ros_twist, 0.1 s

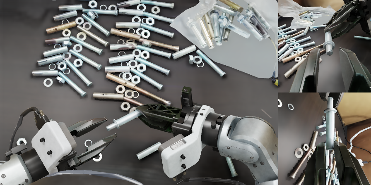R 269 -9 90, 24 90 -35, 52 18 83, 10. L 232 47 100, 57 -79 -21, -81 -59 0, 24. Camera 85 -19 759, 31 3 -95, 9 -100 0

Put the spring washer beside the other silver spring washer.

right_twist: {linear: {x: 0.000, y: 0.000, z: 0.000}, angular: {x: 0.00, y: 0.00, z: 0.00}}
right_gripper: {position: 0.000}
left_twist: {linear: {x: 0.008, y: -0.005, z: -0.011}, angular: {x: -0.03, y: 0.00, z: 0.04}}
left_gripper: {position: 0.014}
